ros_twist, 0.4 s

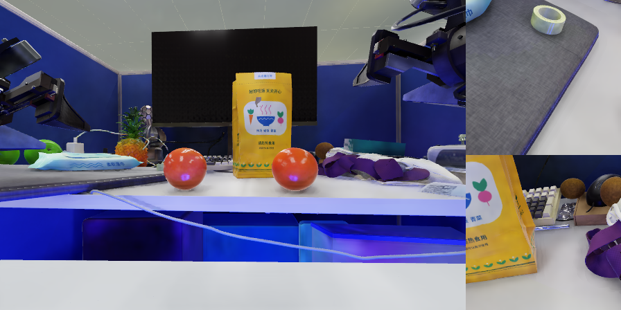R 250 -246 161, 98 20 -5, 19 -96 -21, 88. L 243 250 96, 92 -25 -31, -17 -95 27, 88. Camera -72 -25 66, 100 3 -1, 3 -100 -1

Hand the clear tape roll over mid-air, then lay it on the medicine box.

right_twist: {linear: {x: 0.000, y: 0.000, z: 0.000}, angular: {x: 0.00, y: 0.00, z: 0.00}}
right_gripper: {position: 0.088}
left_twist: {linear: {x: 0.140, y: -0.053, z: 0.051}, angular: {x: 0.23, y: 0.50, z: -0.03}}
left_gripper: {position: 0.082}
